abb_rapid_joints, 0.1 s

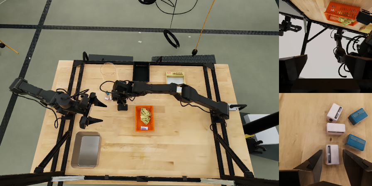R joints -9 152 131 -34 -1 -16, 99 172 19, 9 57 -82, 98 9 17, 25. L joints -20 20 14 -6 -11 -17, -57 211 200, -15 -97 -21, 96 -10 -25, 80. Camera -295 25 1009, 40 0 -92, 2 -100 0
T_ROB_R: MoveAbsJ [-9.0,151.7,130.8,-34.1,-0.6,-16.4], vmax, fine, tool0;
T_ROB_R: g_MoveTo 25.1;
T_ROB_L: MoveAbsJ [-19.5,20.4,14.1,-6.2,-11.0,-17.4], vmax, fine, tool0;
T_ROB_L: g_MoveTo 79.8;

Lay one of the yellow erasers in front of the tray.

T_ROB_R: MoveAbsJ [-9.0,148.9,127.7,-33.9,-0.6,-16.4], vmax, fine, tool0;
T_ROB_R: g_MoveTo 30.7;
